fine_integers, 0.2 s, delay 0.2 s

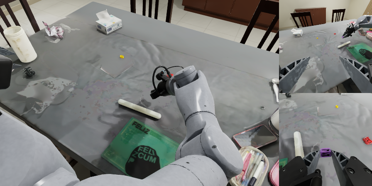R 560 -12 66, 23 60 -76, 93 -36 0, 27. L 254 398 311, 75 -31 -59, -40 -92 -2, 83. Camera 26 -221 714, 58 31 -76, 48 -88 0
56000,-1226,6613,-21681,-14955,-7935,2654,25446,39801,31127,26046,-5495,13279,8260

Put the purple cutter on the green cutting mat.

46130,-7349,6563,-18112,-18279,-6583,0,25446,39801,31127,26046,-5495,13279,8260
